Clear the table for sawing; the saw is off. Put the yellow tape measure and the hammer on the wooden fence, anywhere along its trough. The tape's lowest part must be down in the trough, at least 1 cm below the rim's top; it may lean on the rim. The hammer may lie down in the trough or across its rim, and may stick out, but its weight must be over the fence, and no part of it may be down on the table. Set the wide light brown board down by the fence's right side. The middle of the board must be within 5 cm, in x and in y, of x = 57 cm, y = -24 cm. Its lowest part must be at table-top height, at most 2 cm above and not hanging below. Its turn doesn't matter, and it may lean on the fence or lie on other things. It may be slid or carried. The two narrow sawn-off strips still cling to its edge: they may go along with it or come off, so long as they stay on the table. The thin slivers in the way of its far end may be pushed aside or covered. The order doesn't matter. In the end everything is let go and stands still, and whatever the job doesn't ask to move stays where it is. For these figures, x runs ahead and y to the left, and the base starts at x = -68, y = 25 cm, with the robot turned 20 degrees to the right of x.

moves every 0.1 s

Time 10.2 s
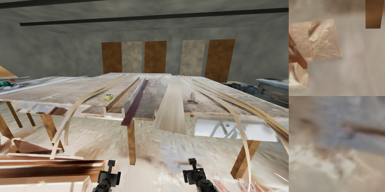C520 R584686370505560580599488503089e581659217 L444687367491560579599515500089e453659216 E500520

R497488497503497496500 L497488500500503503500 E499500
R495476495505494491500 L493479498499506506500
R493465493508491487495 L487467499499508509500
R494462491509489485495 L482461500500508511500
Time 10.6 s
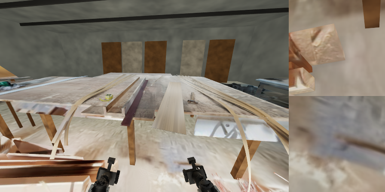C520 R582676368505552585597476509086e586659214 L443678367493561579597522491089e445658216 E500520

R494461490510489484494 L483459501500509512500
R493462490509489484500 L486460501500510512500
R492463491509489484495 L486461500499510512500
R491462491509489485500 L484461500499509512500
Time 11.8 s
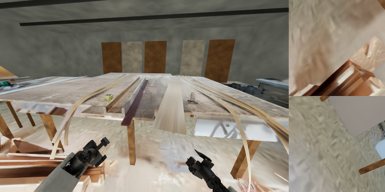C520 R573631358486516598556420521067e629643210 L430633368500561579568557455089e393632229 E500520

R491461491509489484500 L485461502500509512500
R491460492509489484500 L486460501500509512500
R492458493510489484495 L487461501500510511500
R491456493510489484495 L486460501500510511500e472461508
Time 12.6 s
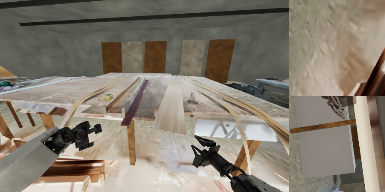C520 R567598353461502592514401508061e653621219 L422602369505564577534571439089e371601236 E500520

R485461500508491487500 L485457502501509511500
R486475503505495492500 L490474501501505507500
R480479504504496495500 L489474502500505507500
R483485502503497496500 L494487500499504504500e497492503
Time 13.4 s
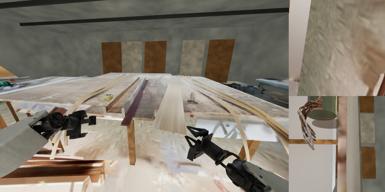C520 R556586354453500588501400500061e654618232 L419587370506564577516575436089e366589239 E500520

R492499503 L495494501
R493498503 L496494500499501502500
R493500504 L497494500
R493500504 L497495500500501502500
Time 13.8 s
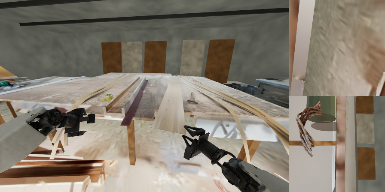C520 R553585355453499588501400500061e652620234 L418584370506564576514575436089e365587239 E500520

R497500503 L497499501
R500500502 L497502500
R501501502 L498504500
R501501502 L498503500
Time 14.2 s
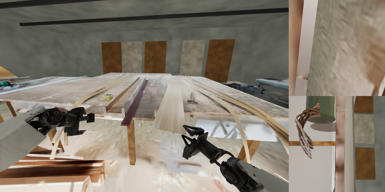C520 R552585355453499588501400500061e651621235 L418582370506564577513576436089e365587240 E500520

R501501502 L498503500
L498503500
L499503500
L499502500
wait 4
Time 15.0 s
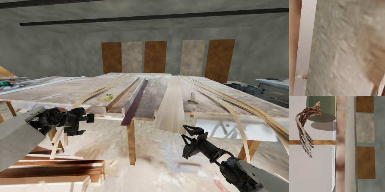C520 R552585355453499588501400500061e651621236 L417583370505564576513575436089e365586239 E500520

R497499501500500499485
R494498503500500499485
R491496505500500500474
R491494506500500500483
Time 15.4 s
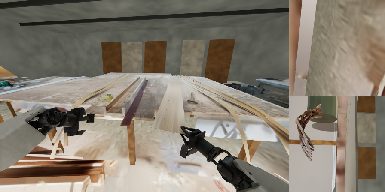C520 R550585356453500588500400500037e650622238 L417583370505564576513575436089e365586239 E500520

R492495505500500500476
R494494504501500500486
R497496503501500500486
R499498501501500500494
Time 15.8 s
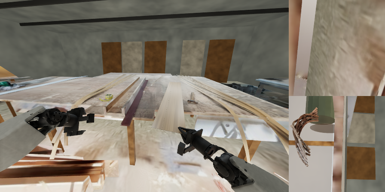C520 R548584358453501588499400500005e647624241 L417583370505564576513575436089e365586239 E500520

R500490501508500502493
R500480500515499505500
R494478511516497505500
R488478521515495503500
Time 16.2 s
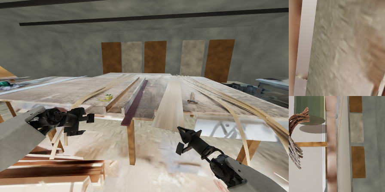C520 R547584360453492588504400493003e645626240 L417583370505564576513575436089e365586239 E500520

R483476529512493502497
R483477530509493502497
R487477523508495501497
R487478524508495501496
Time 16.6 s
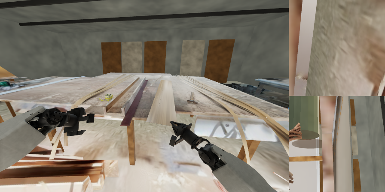C520 R540584373446488583506401489005e637629252 L417583370505564576513575436089e365586239 E500520

R486478527507494501496
R487478524507494502496
R486479523506494502496
R484480526507494502495
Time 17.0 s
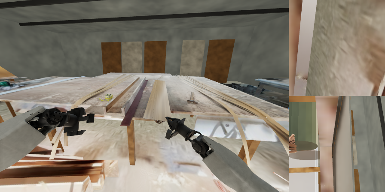C520 R535583384440487579507401489005e631629261 L417583370505564576513575436089e365586239 E500520

R487480524506495502495
R486481524506494502495
R485482525506494502495
R486481522506494502495
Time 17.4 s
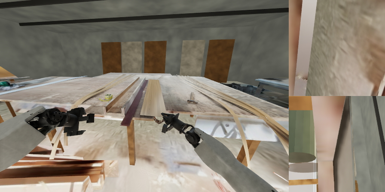C520 R530583395435486575508401488006e624628270 L417583370505564576513575436089e365586239 E500520

R487484518504496502495
R489486515504497501495
R491486514504498501495
R494486508504499501495
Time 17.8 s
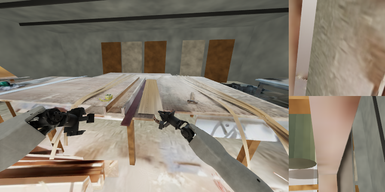C520 R526583402433487573508401489006e619627276 L417583370505564576513575436089e365586239 E500520

R496491502500499500506
R498495499498499498500
R499497499497499498500
R499499499497500498500
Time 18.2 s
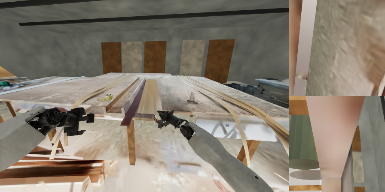C520 R525584403433491574505400493004e618626278 L417583370505564576513575436089e365586239 E500520

R499500499496500497500
hold
R500501498497500498540
R500505498496500498540
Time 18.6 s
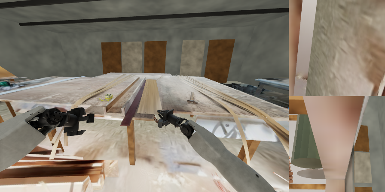C520 R525584403433498574501400498025e619625279 L417583370505564576513575436089e365586239 E500520

R500503498497500498532
R501499499499500499512
R501498499
R501498499
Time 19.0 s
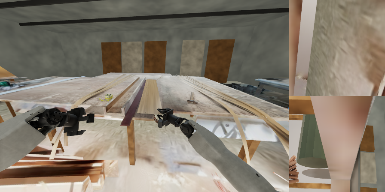C520 R525585403433500574500400500046e619624279 L417583370505564576513575436089e365586239 E500520

hold
hold
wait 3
R513500493 L500494501497500500500
R526499486 L500489503495499499500
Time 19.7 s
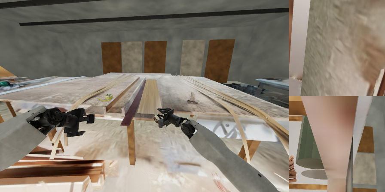C520 R527583401432500574500400500046e622624278 L417585369505568573513572432089e365586241 E500520

R526500487 L500484505497499499500
R528504489498500497500 L499476507498498499500
R530501487496499495500 L500481504495498500500
R529498484496498494500 L501482505494498499500
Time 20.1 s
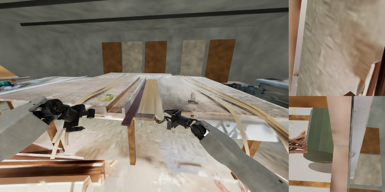C520 R538584396432506573496400504046e631621273 L417580371504573568514567427089e367585247 E500520

R532492490495499489500 L500473507494498499500
R528492493492498485500 L500470508493497499500
R523485495492497484500 L500469509492497499500
R521480496493497485500 L501469509491497498500e511485535
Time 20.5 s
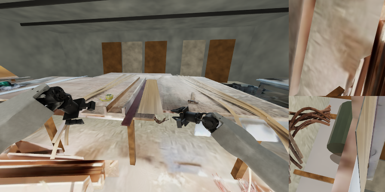C520 R549582393434528569476404516046e640611273 L416573372503580560517559421089e369582257 E500520

R520481497492498485505 L501469511491497498500e511481534
R519485497491498485505 L501470511491497498500e510477533
R518485497492498485500 L501473513491497499500e510475531
R521485499492498485500 L501474514491497499500e510474530
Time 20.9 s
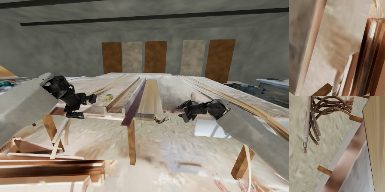C520 R555577391440551561455415527050e644600279 L417567375503586551519550416089e372577265 E500520

R521485499492498485500 L501477515491497499500e510474528
R520484499492498485500 L501479516492497499500e510474526
R520483499492497485500 L501482517492497499500e510475524
R520484499492497485500 L501484516493497498500e510476522
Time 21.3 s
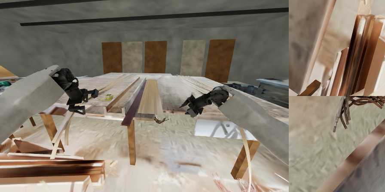C520 R564574389452571551436432536050e644590285 L416564380502591542522541411089e375570273 E500520

R522484500491498485500 L502487516494497498500e510478520
R522484501491498485500 L502489516495498499500
R523485503492498486505 L502492514496499499500
R526486503492497486505e502463511 L503495514496499499500
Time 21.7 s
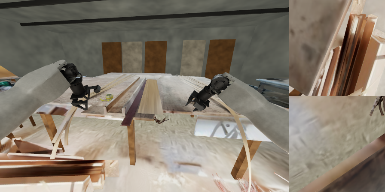C520 R573570388466585541424450541052e642582290 L416561385502593536525534409089e378564279 E500520

R529489504492498486500e505461507 L502500513495499500500e506478511
R535489505492498485500e505461506 L501496514495499499500e507476511
R540486508493499487500e505465504 L501490514496499499500
R536485509495499490500 L500489515497498499500
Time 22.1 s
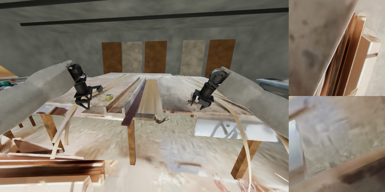C520 R584568390483595528414472543054e644568293 L416563390502596527527525407089e382556283 E500520

R531489508497500492500 L503495514496499500500
R526496507496499493500 L504499513495499500500
R527500507495499492500e508462495 L503496514496499499500
R530493508496499492500e507460495 L503495514496499499500
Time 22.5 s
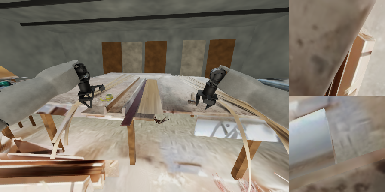C520 R593571392493598520411485543054e645559293 L417564395502598520529518406089e386550288 E500520

R523486506499500495500e506466495 L502494509e507481506
R522485506499500495500e503472497 L503494507498500500500
R520488505499500496500 L503493507498500500500
R516493505499499496500 L500496508
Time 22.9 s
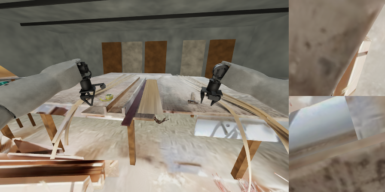C520 R601566394499598519410490543054e646549292 L417563398503599516530515406089e388546291 E500520

R511499504498499497500e500483499 L502499506498499500500e505484503
R509500503498500497500e500483498 L502501505e504482501
R508494504 L501495505
R505490504501499499500 L501488505501500500500
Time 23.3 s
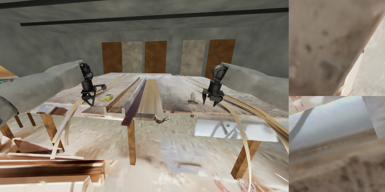C520 R606567394504599515410496544054e647544291 L417564400502599513531512406089e390541292 E500520

R505495503500499498500 L502493505499500499500
R506500503498499497500e498481499 L502500505e507489504
R504501503e499479498 L503501503e504488501
R501495503e499484498 L500498501
